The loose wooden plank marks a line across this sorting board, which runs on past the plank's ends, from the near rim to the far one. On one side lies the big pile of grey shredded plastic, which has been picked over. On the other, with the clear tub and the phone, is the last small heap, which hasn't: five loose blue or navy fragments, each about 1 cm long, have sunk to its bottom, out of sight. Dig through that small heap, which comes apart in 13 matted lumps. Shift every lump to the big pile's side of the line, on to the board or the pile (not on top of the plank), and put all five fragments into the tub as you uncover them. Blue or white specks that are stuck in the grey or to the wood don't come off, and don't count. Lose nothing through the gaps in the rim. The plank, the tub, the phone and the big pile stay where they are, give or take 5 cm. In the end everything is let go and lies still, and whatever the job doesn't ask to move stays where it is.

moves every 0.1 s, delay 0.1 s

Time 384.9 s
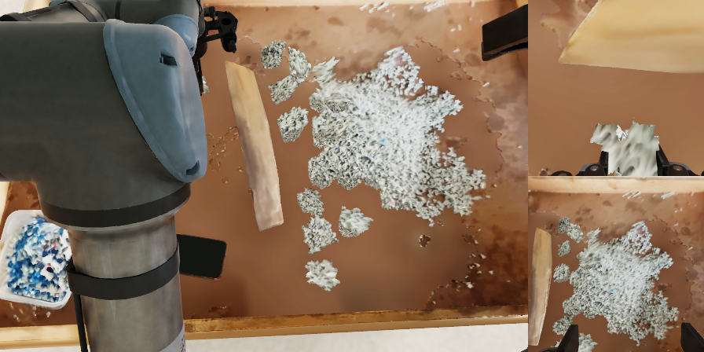C562 R574586336497587549600499508087 L469692405500600500525500403039

L500498498500500500462
L500498498500500500462
L500498499
hold
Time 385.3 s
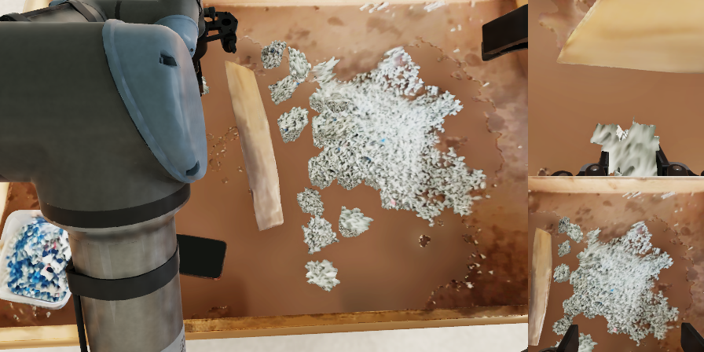C562 R574586336497587549600499508087 L469692405500600500525500403039

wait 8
L500493500
L500485500
L500467500
L500452500
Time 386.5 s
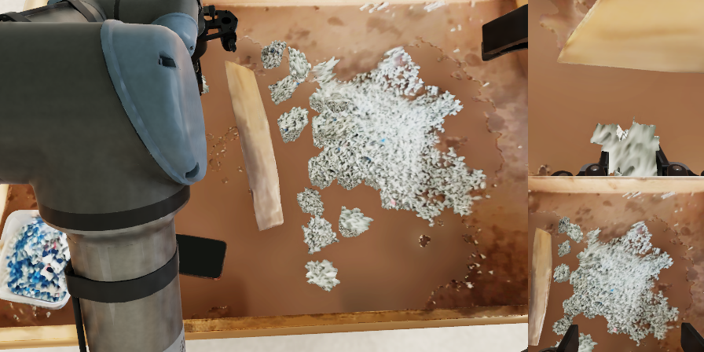C562 R574586336497587549600499508087 L469690405500600500525500403039

L508433497500499500490
L516420493500497500490
L540429483500496500490
L561442474500494500490
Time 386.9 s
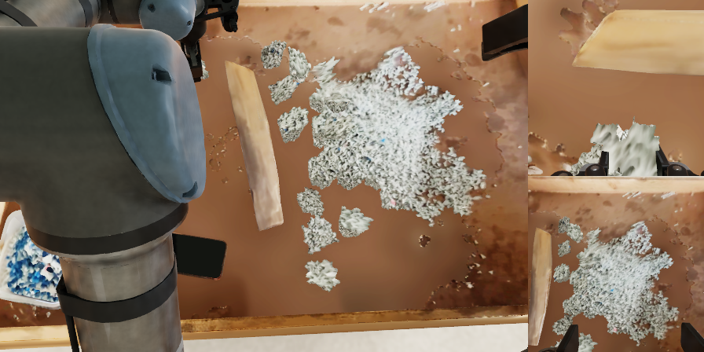C562 R574586336497587549600499508087 L471676404500600500526500403039

L579459465500493500490
L590472460500492500490
L596481457500492500490
L599486455500491500490
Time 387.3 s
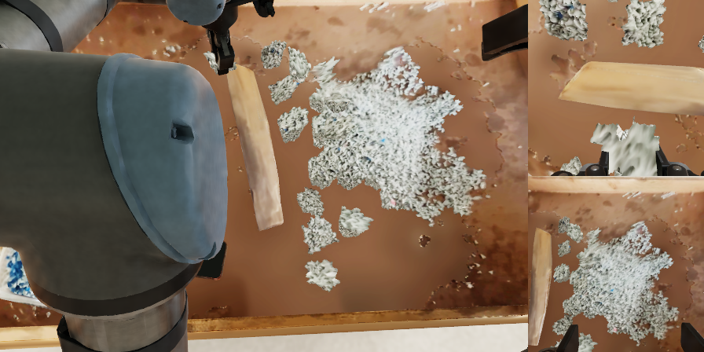C562 R574586336497587549600499508087 L488664397500600500531500405039

L600488455500491500490
L601488454500490500490
L601488454500491500490
L601488454500491500490
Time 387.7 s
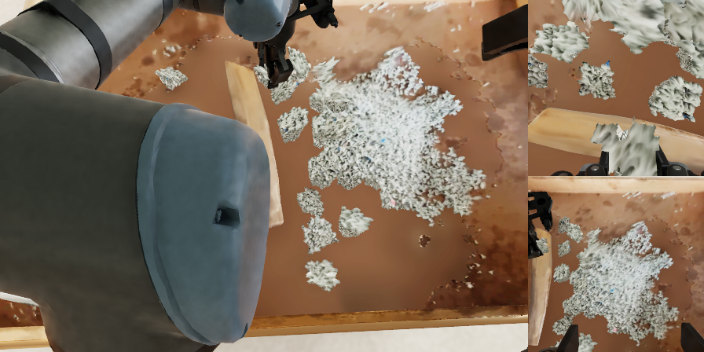C562 R574586336497587549600499508087 L512661387500600500538500408039

L601488455500491500490
L601488455500492500490
L598501456500493500490
L594512458500493500490
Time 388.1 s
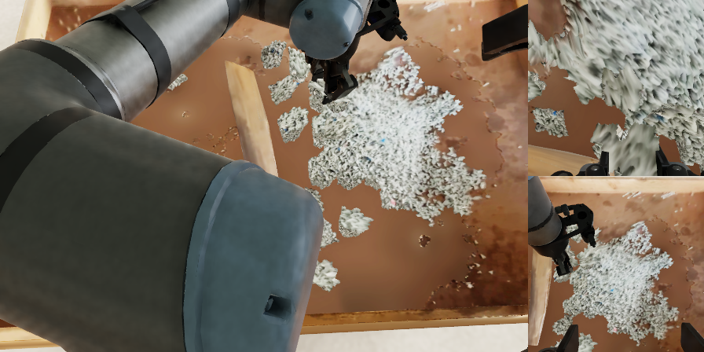C562 R574586336497587549600499508087 L537658376500600500545500411039

L571530468500495500490
L550544477500497500490
L529544487
L515541493
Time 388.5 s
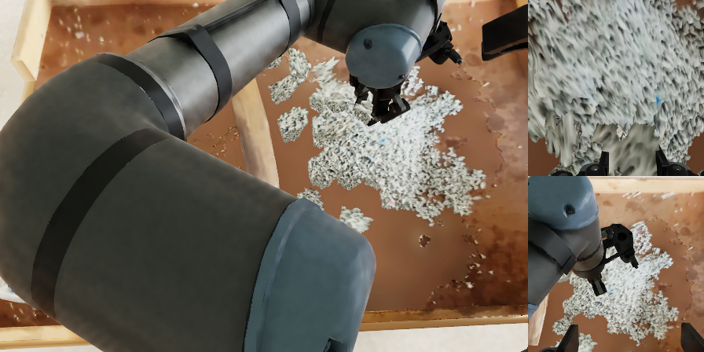C562 R574586336497587549600499508087 L555663368500600500549500413039

L507530496
L503520498
L502512499
L501508499
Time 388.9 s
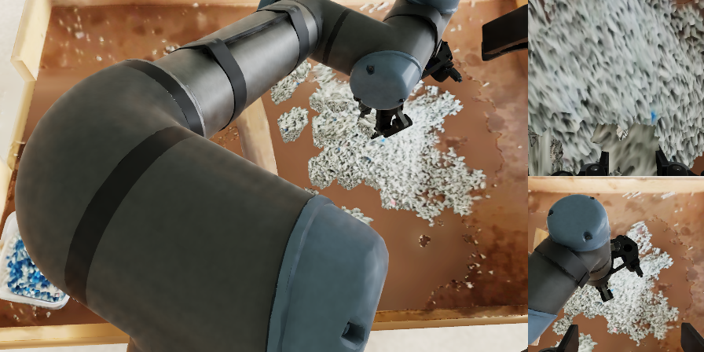C562 R574586336497587549600499508087 L558670366500600500549500413039

L500504499
L500502500
hold
hold
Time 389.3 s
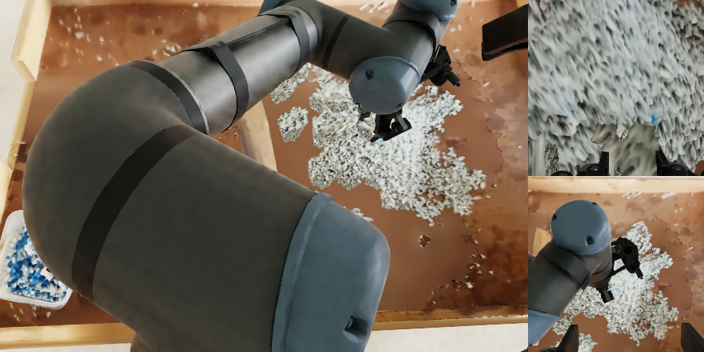C562 R574586336497587549600499508087 L558672366500600500549500413039

hold
L500498500
L500498500
L500498500
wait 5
L500499500500500500518
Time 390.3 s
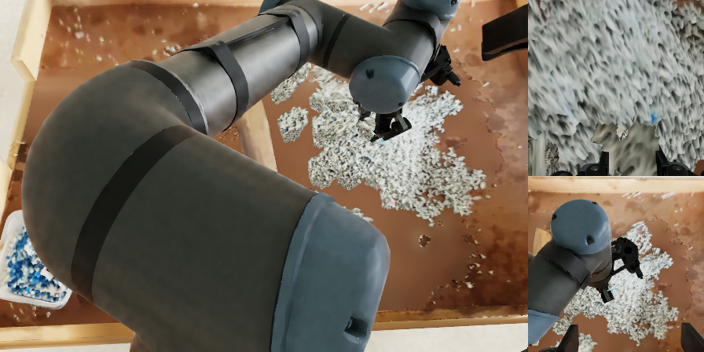C562 R574586336497587549600499508087 L558672366500600500549500413039

L500499500500500500518
L500491500500500500518
L500484500500500500518
L496463502500500500518
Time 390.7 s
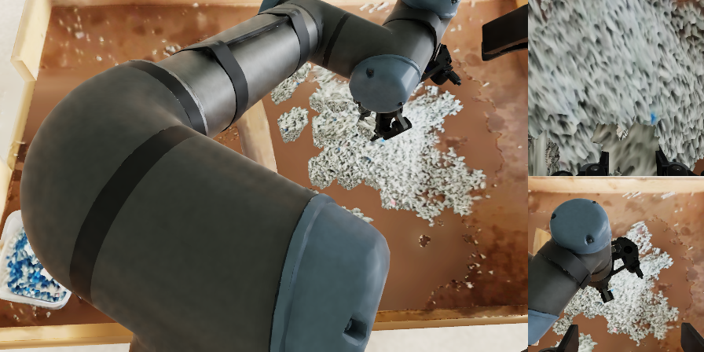C562 R574586336497587549600499508087 L558671366500600500549500413045

L492446503500500500506
L467451513500497500500
L444461522500495500500
L423480530500492500500
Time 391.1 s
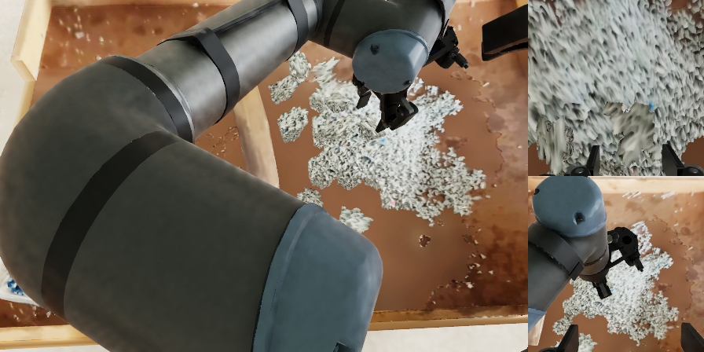C562 R574586336497587549600499508087 L555661367500600500550500413057

L409495534499489500500
L401507536499487500500
L398512538499485500500
L396515539500483500500
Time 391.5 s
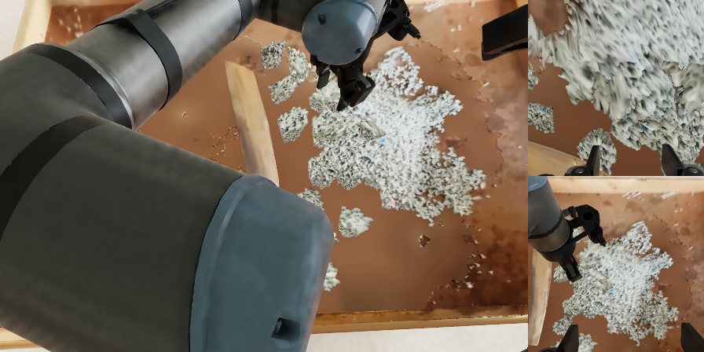C562 R574586336497587549600499508087 L535658375500600500557500418057

L396516539500482500500
L395517539500482500500
L395517539500482500500
L395518539500482500500
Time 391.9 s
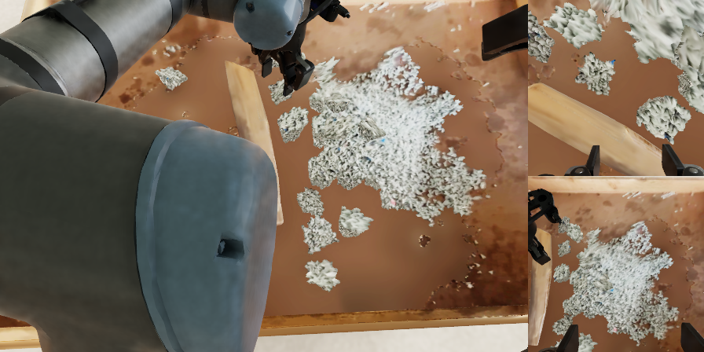C562 R574586336497587549600499508087 L510661385500600500568500427057

L395518539500482500500
L395520538499483500500
L395520539499483500500
L400518537500485500500
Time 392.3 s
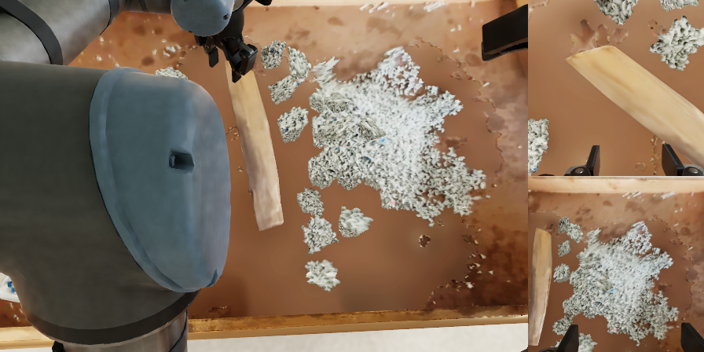C562 R574586336497587549600499508087 L485665395500600500578500438057

L405517536500487500500
L421515529500491500500
L437512523500493500500
L458509515500496500500
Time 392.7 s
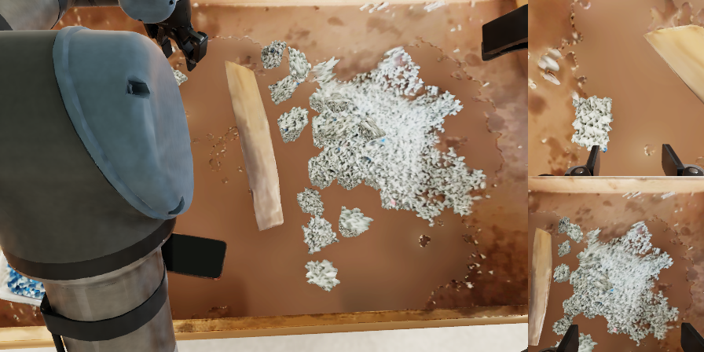C562 R574586336497587549600499508087 L462669403500600500585500447057

L474506509
L486504505
L493503503
L496503502
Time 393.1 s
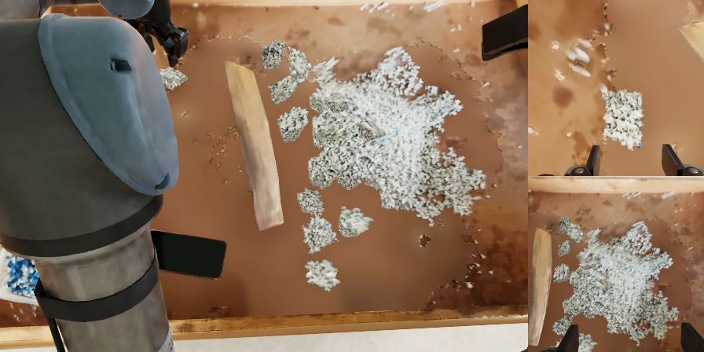C562 R574586336497587549600499508087 L455670406500600500586500449057

L498503501
L500502500
hold
hold
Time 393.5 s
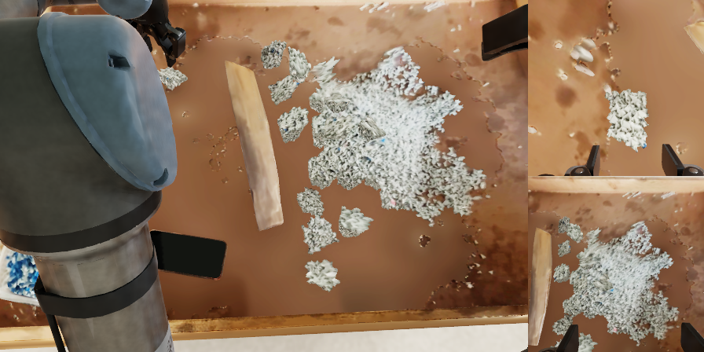C562 R574586336497587549600499508087 L454670407500600500586500449057

hold
hold
L503505503500500500514
L504511507500500500514
L506524511500500500514
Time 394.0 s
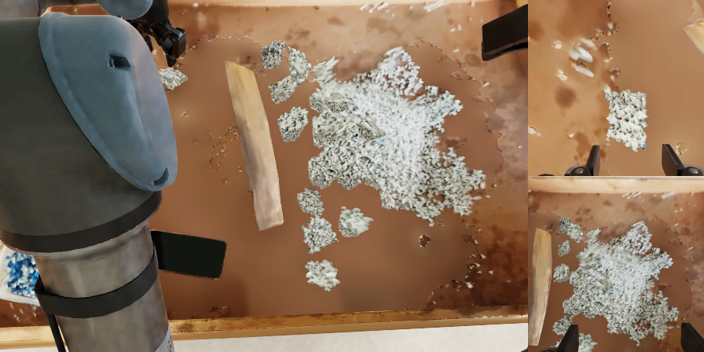C562 R574586336497587549600499508087 L454671407500600500586500449057

L506536514500500500514
L505544512500500500507
L503548508
L502543505
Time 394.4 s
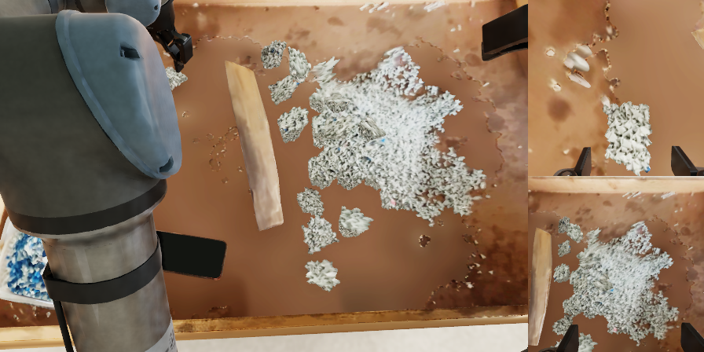C562 R574586336497587549600499508087 L455678409500600500586500449071

L501538502
L500532500
L500528500
L500520500
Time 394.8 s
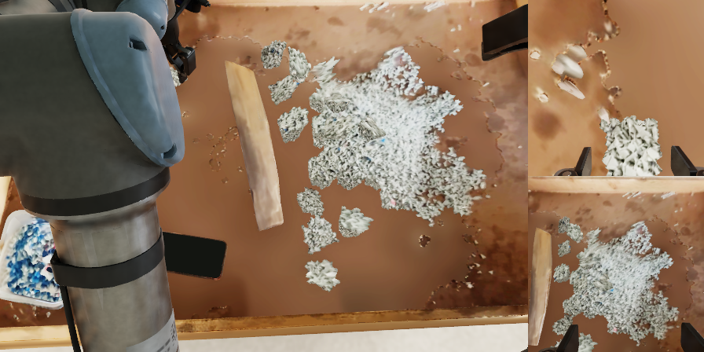C562 R574586336497587549600499508087 L456688410500600500586500449070

L500513500
L500507500
L500504500
hold
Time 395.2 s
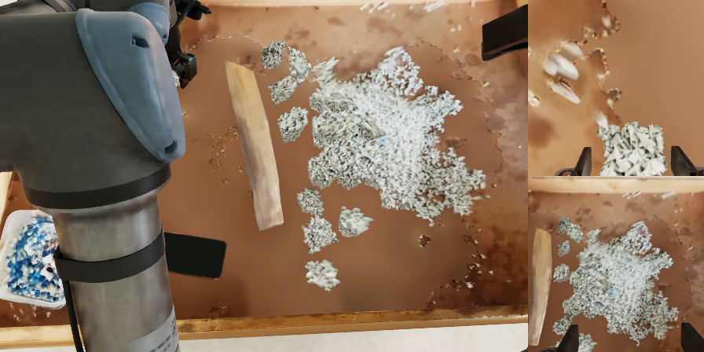C562 R574586336497587549600499508087 L456692410500600500586500449070

hold
hold
hold
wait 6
L500499500500500500460
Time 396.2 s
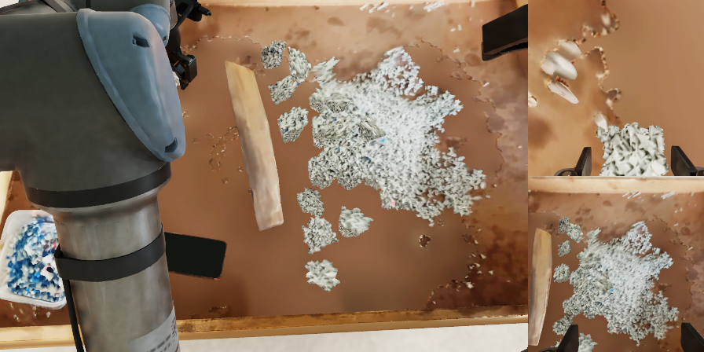C562 R574586336497587549600499508087 L456692410500600500586500449070

L500499501500500500460
L500499501500500500460
L500500501
L500500500500500500460
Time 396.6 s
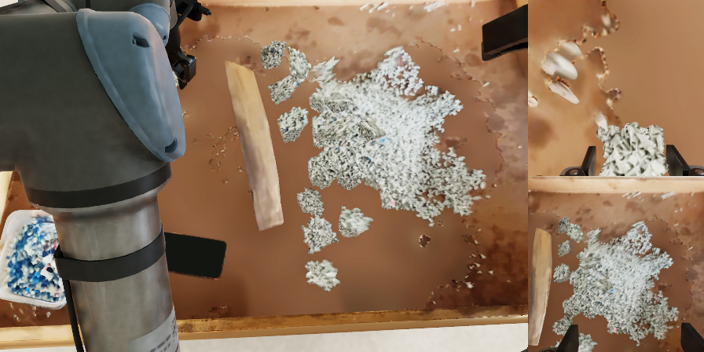C562 R574586336497587549600499508087 L456692410500600500586500449056

L500501500500500500460
L500501499500500500460
L500501499500500500460
L500493499500500500460
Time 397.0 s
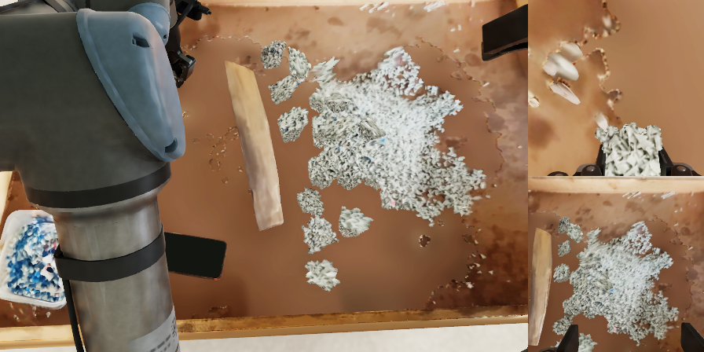C562 R574586336497587549600499508087 L456692410500600500586500449044

L500485499
L501466499
L501448498
L517441483
